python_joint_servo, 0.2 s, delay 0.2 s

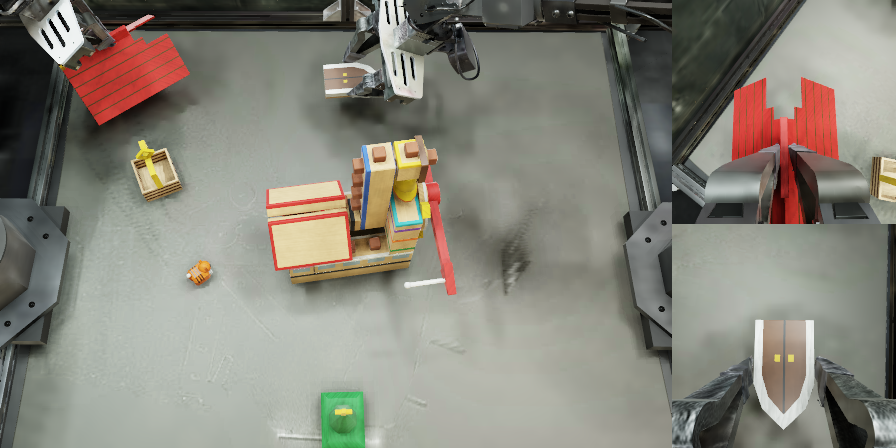R joints -35 20 9 21 34 122, 267 -7 87, 8 51 -86, 98 11 15, 44. L joints 73 -21 45 -28 41 60, 289 321 139, 33 -42 -85, -83 -56 -4, 5. Camera -267 12 839, 38 0 -92, 1 -100 0
right.servo_j([-0.617, 0.354, 0.156, 0.369, 0.596, 2.125])
right.gripper.move(0.044)
left.servo_j([1.277, -0.364, 0.793, -0.482, 0.721, 1.044])
left.gripper.move(0.005)

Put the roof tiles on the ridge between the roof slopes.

right.servo_j([-0.625, 0.305, 0.217, 0.300, 0.522, 2.017])
right.gripper.move(0.000)
left.servo_j([1.254, -0.417, 0.747, -0.447, 0.764, 1.015])
left.gripper.move(0.000)
